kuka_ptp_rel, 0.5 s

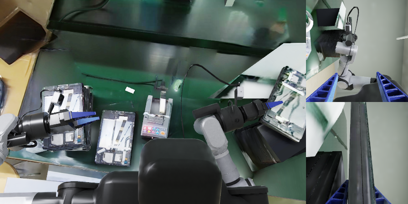R joints -13 -14 18 -109 78 97 -105, 359 -437 274, 38 -93 -2, 1 -2 100, 28. L joints 5 88 -19 -98 4 -73 -55, 290 223 336, 25 -97 0, 0 0 100, 61. Camera 45 24 1242, 31 0 -95, 1 -100 0

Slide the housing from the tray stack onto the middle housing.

R: PTP_REL {A1 0.02, A2 0.08, A3 -0.08, A4 -0.06, A5 0.08, A6 -0.10, A7 -0.09}
R: GRIP(0.0)
L: GRIP(60.2)
